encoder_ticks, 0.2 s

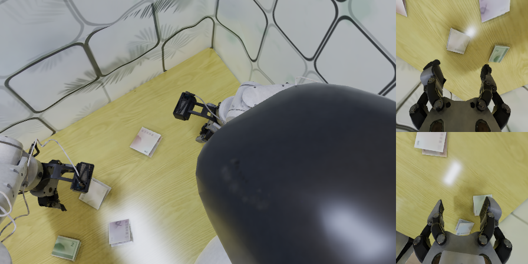R joints -38 -41 23 -109 -32 21 62, 416 -133 83, 36 25 -90, 58 -81 0, 89. L joints -26 -65 67 -69 76 -39 40, 454 272 119, -15 -19 -97, -77 64 0, 86. Camera 114 87 1049, 29 -19 -94, -55 -84 0
1612,1582,2309,803,1681,2285,2754,89,1748,1305,2815,1261,2917,1602,2502,86

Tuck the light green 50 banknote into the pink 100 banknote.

1596,1640,2323,789,1702,2244,2730,90,1748,1305,2815,1261,2917,1602,2502,85
